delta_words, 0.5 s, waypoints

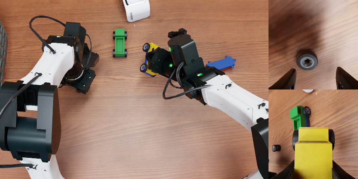R 70 807 383, -47 68 56, 77 62 -11, 31. L -155 877 318, 1 100 -3, 91 -2 -40, 43. Camera 916, 2 94 33, 100 -2 0

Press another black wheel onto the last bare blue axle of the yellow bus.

R left 18 down 16 away 58 ccw 4 tipright 24 close 31 L left 8 down 9 away 3 tipaway 1 cw 2 tipleft 1 open 1
